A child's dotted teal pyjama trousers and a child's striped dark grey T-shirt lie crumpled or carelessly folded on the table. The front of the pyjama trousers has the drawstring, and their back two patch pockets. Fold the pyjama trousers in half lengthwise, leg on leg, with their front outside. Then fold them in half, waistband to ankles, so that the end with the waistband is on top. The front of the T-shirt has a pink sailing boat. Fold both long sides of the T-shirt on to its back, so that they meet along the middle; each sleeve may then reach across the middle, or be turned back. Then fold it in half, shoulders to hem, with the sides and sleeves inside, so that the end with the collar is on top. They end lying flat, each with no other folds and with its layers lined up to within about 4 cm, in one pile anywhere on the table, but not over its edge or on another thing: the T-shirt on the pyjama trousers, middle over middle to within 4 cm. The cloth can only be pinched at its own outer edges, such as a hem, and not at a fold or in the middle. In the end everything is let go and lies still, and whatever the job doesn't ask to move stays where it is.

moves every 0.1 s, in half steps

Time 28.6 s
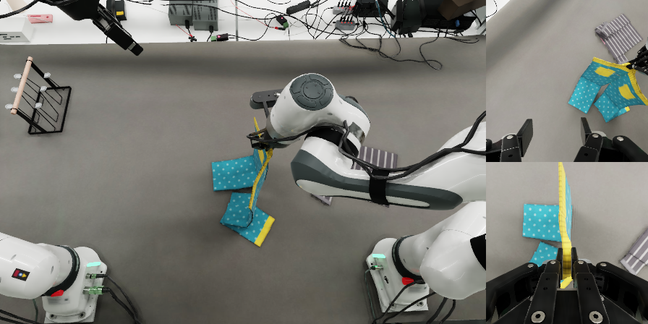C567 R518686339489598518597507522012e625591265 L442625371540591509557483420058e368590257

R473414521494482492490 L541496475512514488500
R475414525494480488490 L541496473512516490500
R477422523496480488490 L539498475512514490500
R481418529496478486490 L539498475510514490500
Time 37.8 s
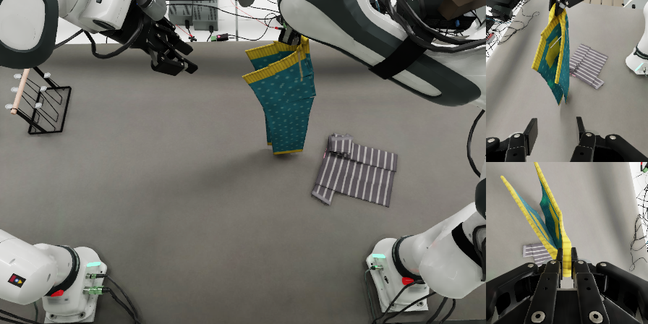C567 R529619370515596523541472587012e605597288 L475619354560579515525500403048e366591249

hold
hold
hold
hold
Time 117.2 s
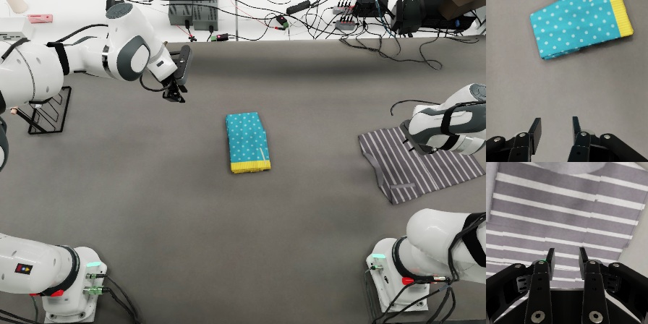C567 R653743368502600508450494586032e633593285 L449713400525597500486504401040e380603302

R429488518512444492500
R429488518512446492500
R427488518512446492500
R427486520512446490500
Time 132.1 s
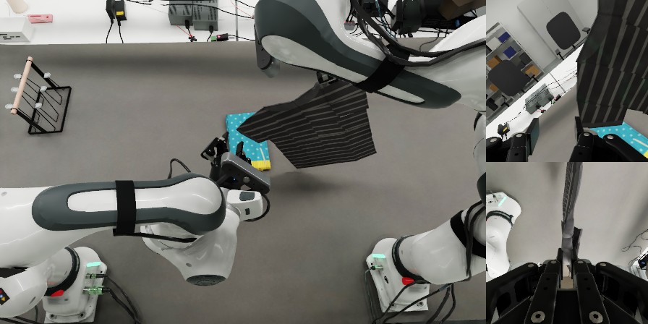C567 R549627350553585502494501600011e604599294 L495667336511532594577557472045e381592258

R489506538504506502490 L490496488506502498500
R493508540504508502490 L490498488506504498500
R495508540504508502490 L492498490504504498500
R495510540504508502490 L492498490
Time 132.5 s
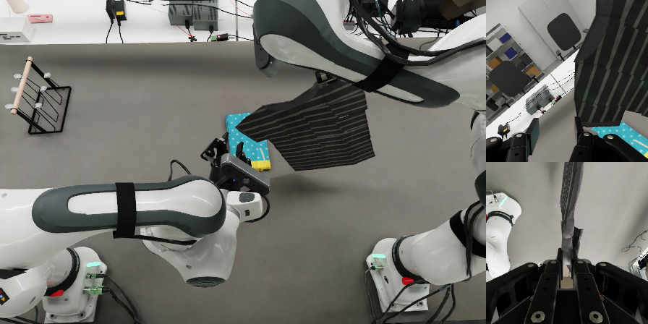C567 R548627350553585502494501600011e603600294 L495667335511532594577557472045e381592258

R495510540504506500490 L492498490
R495510534502506502490 L492496494
R495508522 L494494496
R496504510 L496496500
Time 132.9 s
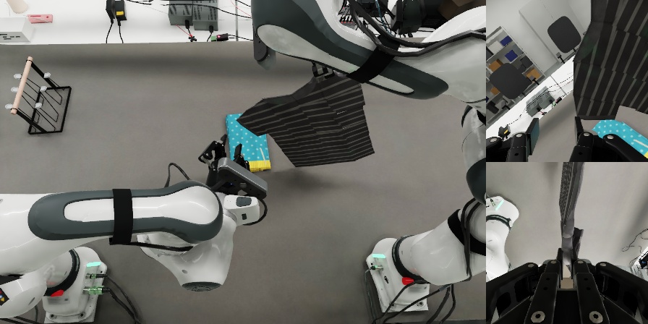C567 R547628355552585501497500600011e602602298 L494667334512530595577557472045e380591257

hold
R500494496
R502494494 L504504504
R504496496 L502504504
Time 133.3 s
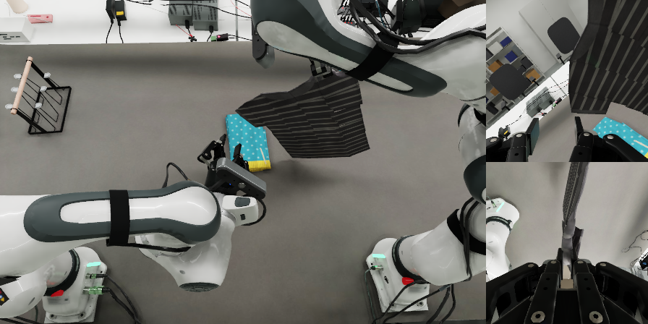C567 R547628355551586501497500600011e601602299 L493666334513530595577557472045e379591256

R506498498 L502504504
R506498500
R506498500
R506498500
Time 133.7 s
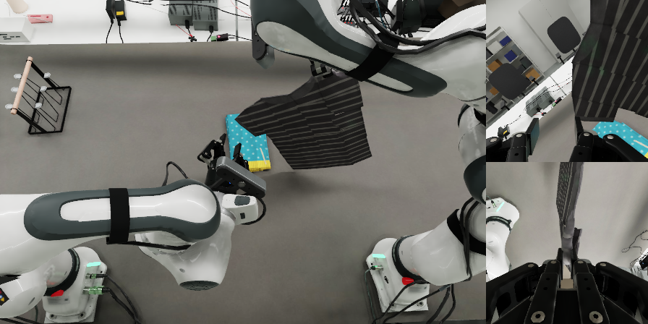C567 R547628355552586501497500600011e601602298 L493666334513530595577557472045e379591256

R506500500
R506500500
R506500500
R506500500
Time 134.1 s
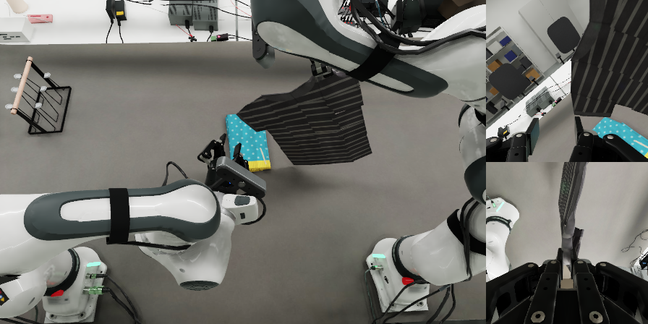C567 R547628355552586501498500600011e602602298 L493666334513530595577557472045e379591256

R506502500
R504502500
hold
hold
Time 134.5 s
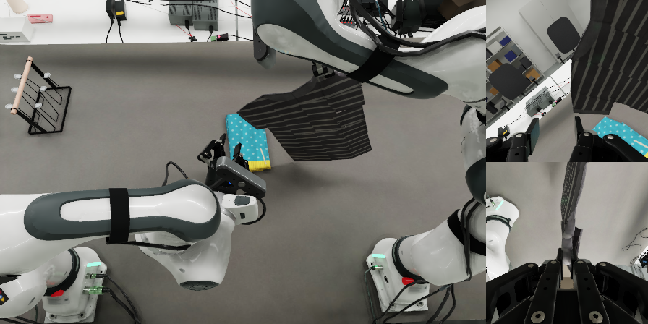C567 R548628355552585501498500600011e602602298 L493666334513530595577557472045e379591256

hold
hold
R496502502
R496502502
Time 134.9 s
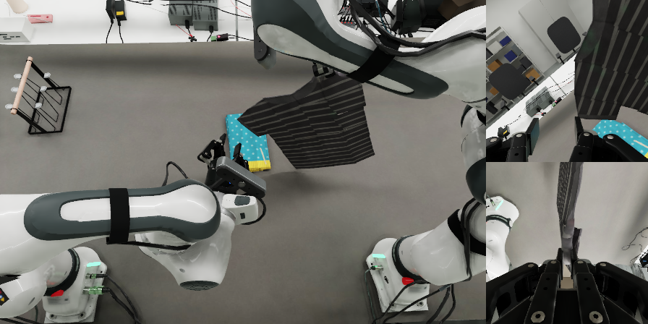C567 R548628355553585502498499600011e602602298 L493666334513530595577557472045e379591256

R496502500
hold
hold
hold
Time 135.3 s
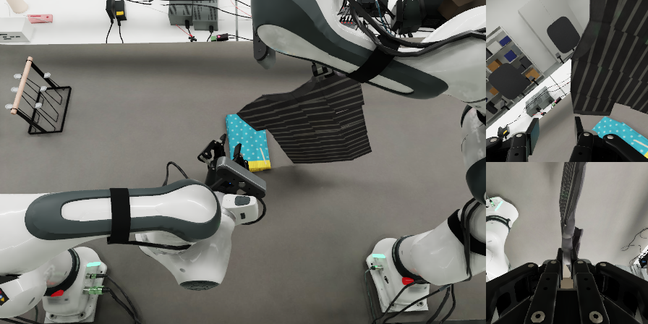C567 R547628355552585502498499600011e602602298 L493667334513530595577557472045e379591256

hold
hold
hold
hold
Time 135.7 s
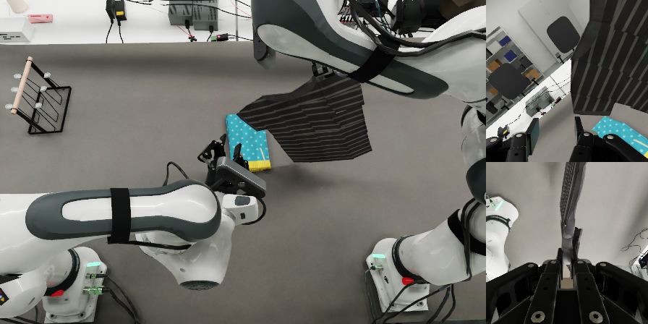C567 R547628355552585502497500600011e602601298 L493667334513530594577557471045e379591256

hold
hold
hold
hold
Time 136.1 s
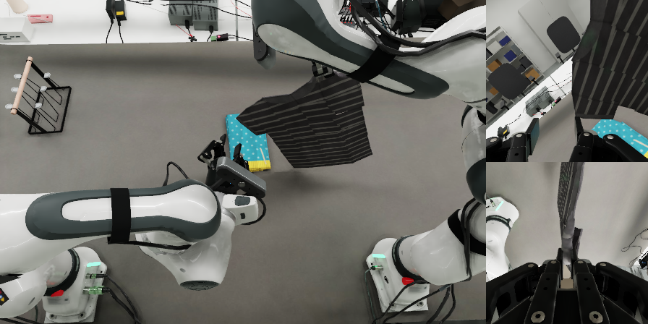C567 R547628355552585501497500600011e602601298 L493667334513530594577557471045e379591256

hold
hold
hold
hold
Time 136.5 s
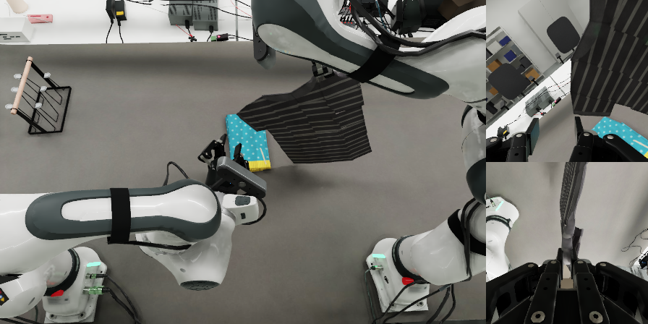C567 R547628355552585501497500600011e602601298 L494667334513530594577557471045e379591256

hold
hold
hold
hold
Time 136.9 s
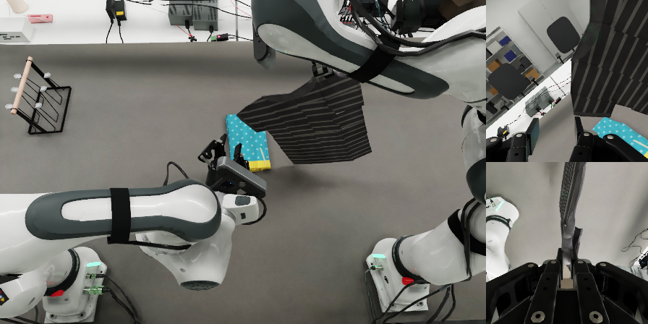C567 R547628355552585501497500600011e602601298 L494667334513530594577557471045e379591256

hold
hold
hold
hold
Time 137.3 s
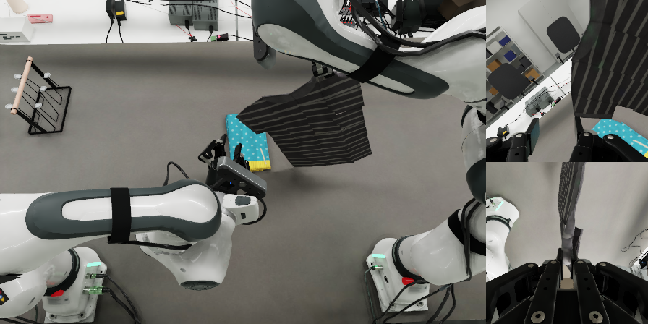C567 R547628355552585501497500600011e602601298 L494667334513530594577557471045e380591257

hold
hold
hold
hold
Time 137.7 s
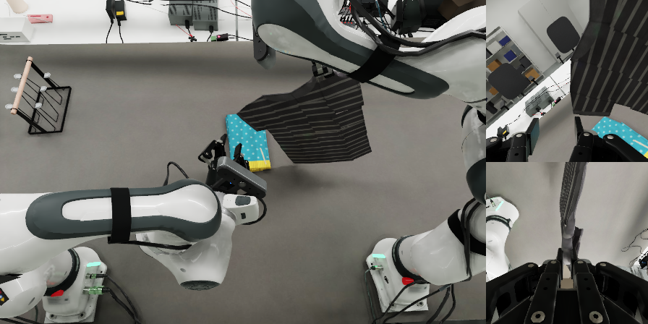C567 R547628355552585501497500600011e602601298 L494667334513530594577557471045e380591257

hold
hold
hold
hold
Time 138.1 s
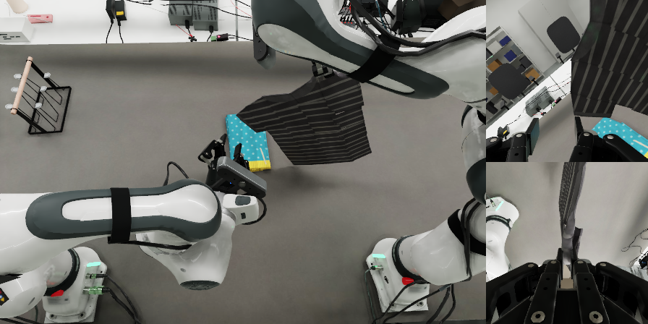C567 R547628355552585501497500600011e602601298 L494667334513530594577557472045e380591257

hold
hold
hold
hold
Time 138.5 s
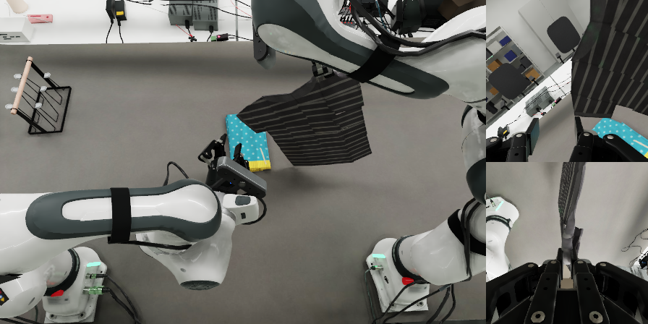C567 R547628355552585501497500600011e602601298 L494667334513530595577557472045e380591257

hold
hold
hold
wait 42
L508500510502498500500
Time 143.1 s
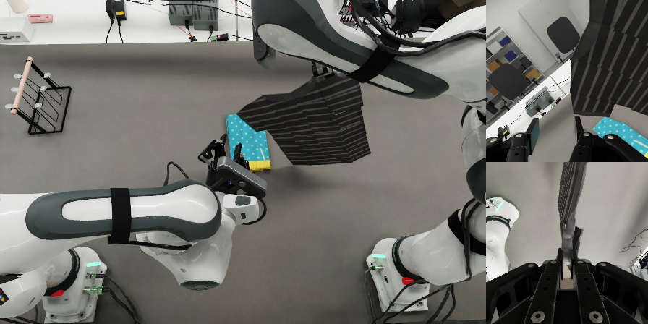C567 R547628355552585501497500600011e602601298 L494667334512530595577557472045e380591257

L515502520
L535506543506496500500
L552510564508494500500
L554514568508494498500
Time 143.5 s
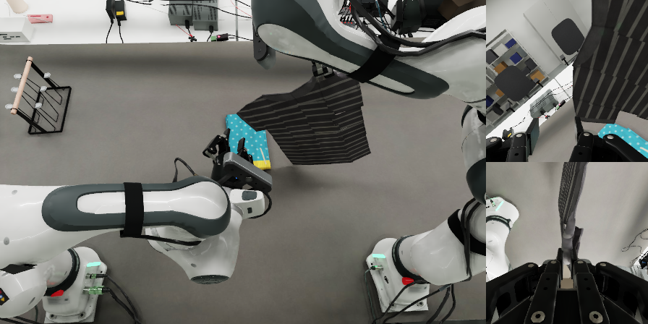C567 R547628355552585501497500600011e602601298 L497666339510527596577559476045e384592261

L560522576506492496500
L564522580508492494500
L564518582508492494500
L561518586508494494500
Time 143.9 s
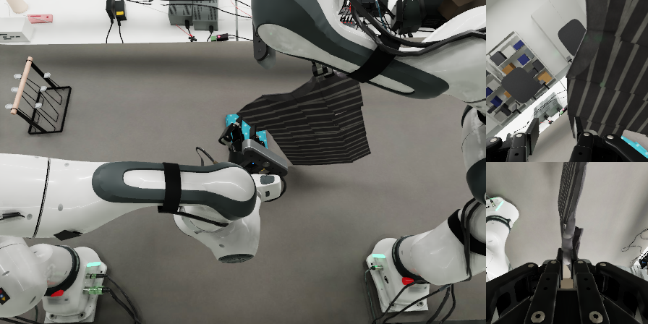C567 R547628355552585501497500600011e602601298 L504668350506523597577561481045e395596272

L555516584508494494500
L546512573506496492500
L534508563504498492500
L524504553504500492500
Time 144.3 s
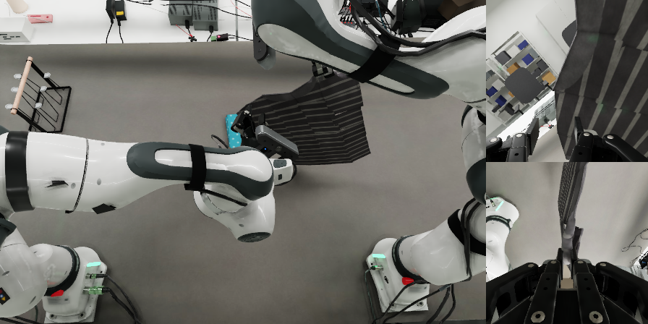C567 R547628355552585501497500600011e602601298 L510672360503521598578561485045e402601280

L515500546504502494500
L511498536504502494500
L509498530502502494500
L511498524502504494500
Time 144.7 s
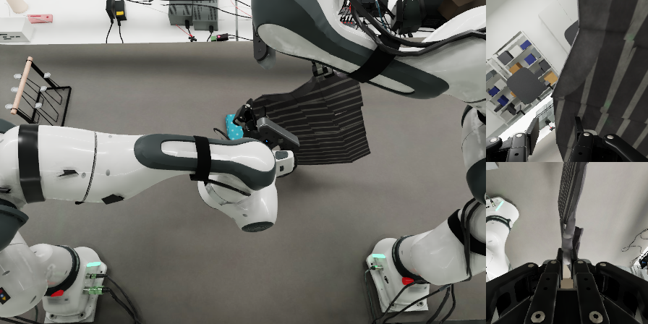C567 R547628355552585501497500600011e602601298 L510672365502520598578561486045e404603282

L511500524502504494500
L511500524500506494500
L511502520500506494500
L511502520500506494500
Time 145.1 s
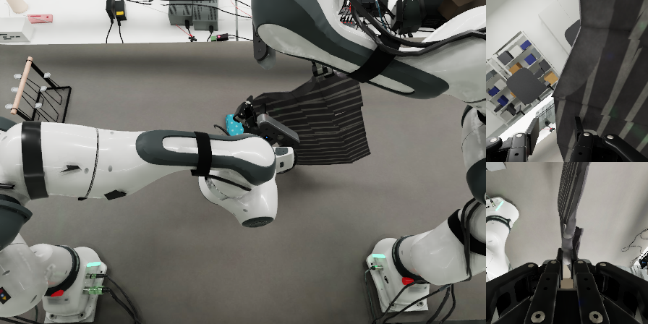C567 R547628355552585501497500600011e602601298 L510672368502520598578561486045e404603283

L509500518500504494500
L512500514500504494500
L512498510500504494500
L512498508502506496460
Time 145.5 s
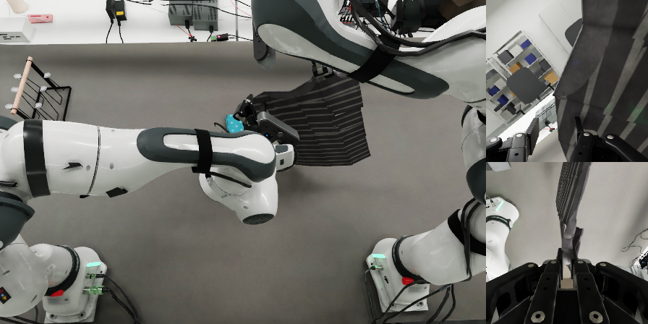C567 R547628355552585501497500600011e602601298 L510673369501520598579560487044e405604284

L510498506502506496460
L510498506502506496460
L508498506500504496473
L506498504500504496489
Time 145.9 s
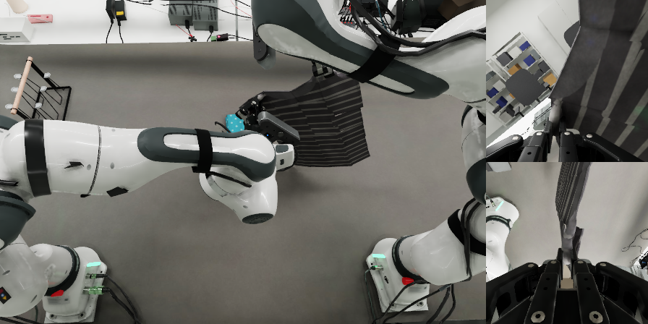C567 R547628355552585501497500600011e602601298 L511673370503520598579560486012e405604284

L504498504500502496489
L502498502500502496489
hold
hold
